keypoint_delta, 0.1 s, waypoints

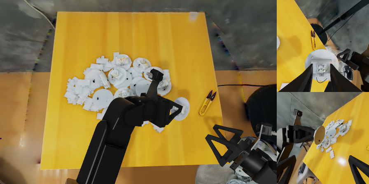R 237 626 118, -75 14 65, 51 75 43, 99. L 132 621 191, 84 49 23, 54 -66 -52, 31. Camera 759, 4 93 35, 100 -4 0

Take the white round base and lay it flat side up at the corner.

R495506513500477487475490490 L489517491503476506528461488
